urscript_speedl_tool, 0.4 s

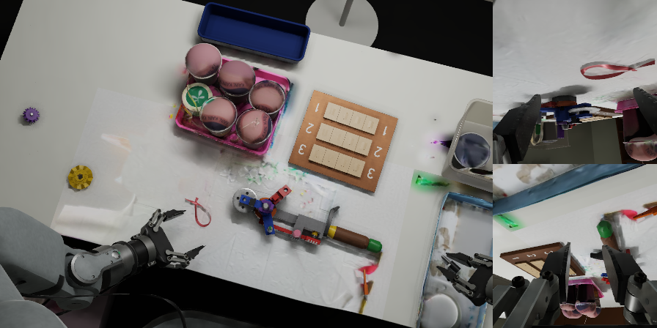R 386 1187 76, -44 81 39, -64 1 -76, 31. L -111 1277 152, 66 64 38, -50 0 87, 79. Camera 1317, 0 97 22, 100 0 0

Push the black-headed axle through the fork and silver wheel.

speedl(in_tool([0.223, -0.066, 0.040, 0.05, -0.09, 0.07]), a=5) # right
rq_move(178) # right
speedl(in_tool([0.000, 0.000, 0.000, 0.00, 0.00, 0.00]), a=5) # left
rq_move(51) # left
